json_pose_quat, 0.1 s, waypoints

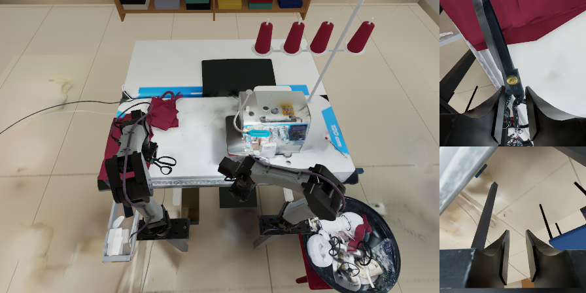R 109 -62 56, 8 -8 -99, -64 -77 1, 24. L 283 312 91, 5 21 -98, 94 -35 -3, 28. Camera -179 42 971, 51 -3 -86, -4 -100 2
{"right": {"position": [0.109, -0.062, 0.056], "rotation": [0.022, 0.939, -0.341, 0.049], "gripper": 0.024}, "left": {"position": [0.283, 0.312, 0.091], "rotation": [0.073, -0.817, -0.567, -0.082], "gripper": 0.028}}

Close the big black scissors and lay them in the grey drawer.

{"right": {"position": [0.108, -0.061, 0.056], "rotation": [0.022, 0.940, -0.337, 0.047]}, "left": {"position": [0.221, 0.396, 0.106], "rotation": [0.099, -0.534, -0.838, -0.062], "gripper": 0.000}}
